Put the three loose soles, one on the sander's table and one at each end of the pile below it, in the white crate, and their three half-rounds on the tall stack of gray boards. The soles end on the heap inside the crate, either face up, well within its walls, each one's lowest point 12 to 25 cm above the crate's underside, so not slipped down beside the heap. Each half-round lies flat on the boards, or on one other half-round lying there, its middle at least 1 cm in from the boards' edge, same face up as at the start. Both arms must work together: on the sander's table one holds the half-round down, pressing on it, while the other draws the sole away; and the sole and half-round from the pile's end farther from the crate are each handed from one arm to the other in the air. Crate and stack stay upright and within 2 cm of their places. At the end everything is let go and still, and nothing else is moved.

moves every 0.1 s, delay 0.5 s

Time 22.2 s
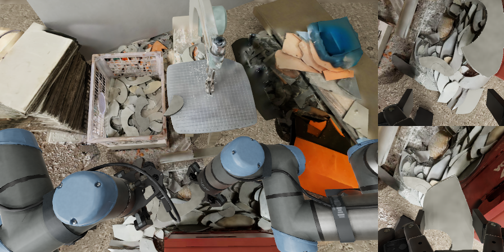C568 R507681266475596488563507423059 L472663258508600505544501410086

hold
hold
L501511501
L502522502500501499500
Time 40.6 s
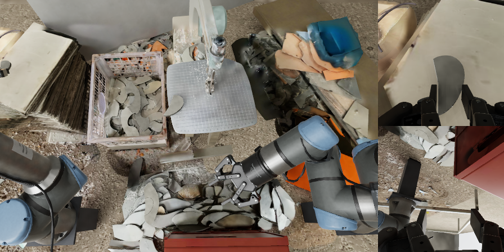C568 R522663262435568466554510416056 L310692391496572569600501505032

hold
hold
L500500499500499500518
L500500499500499500518
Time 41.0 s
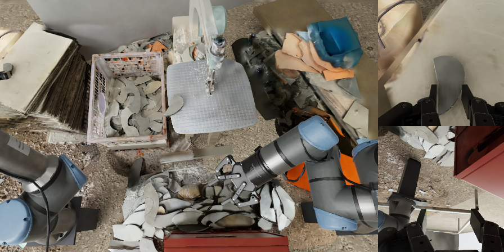C568 R522663262435568466554510416056 L307699393495571571600500507032

L500500499500500500518
L500500499500500500513
hold
hold
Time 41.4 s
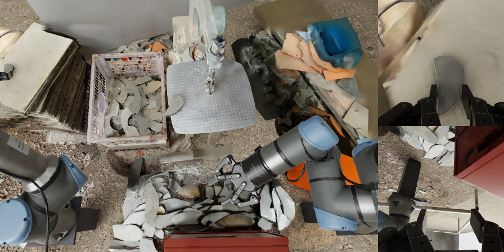C568 R522663262435568466554510416056 L307699393495571571600500507032

hold
hold
L500487496
L501475493
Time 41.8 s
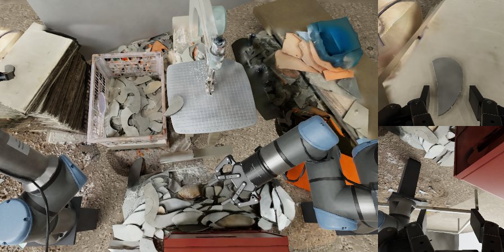C568 R522663262435568466554510416056 L307700393495571571600500508049

L508458487499501500500
L516452483
L537454478497502501500
L553463476496503501500
L566470476494504501500
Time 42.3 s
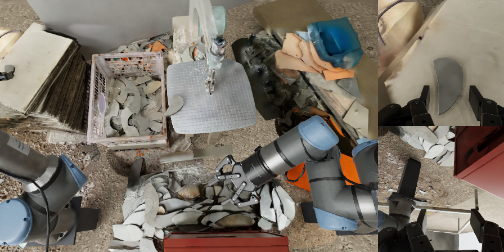C568 R522663262435568466554510416056 L307697392494571570600500508049

L566472476494505500500
L568473476494504500500
L567474476495504500500
L568474476495504500505
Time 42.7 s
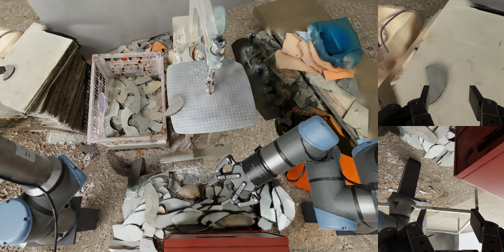C568 R522663262435568466554510416056 L315681386495572569600500507049

L567474476495504500505
L568474475494504501505
L567474475494504501500
L568474475494505500500
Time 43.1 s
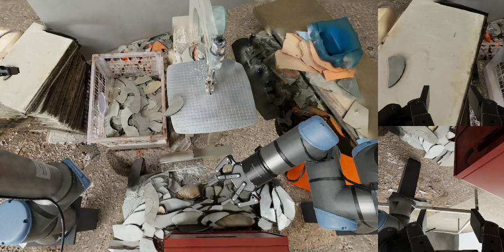C568 R522663262435568466554510416056 L340671376498577563600501501049

L567472476495504500500
L567473476495504500500
L567473476495504501500
L567473476494504500500
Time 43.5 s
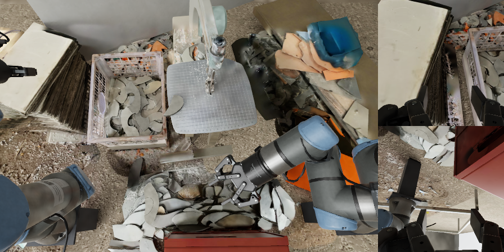C568 R522663262435568466554510416056 L364661367501582558600501496054

L567472476494504500500
L567473476494504500505
L568474476495504501505
L569476477495504501506
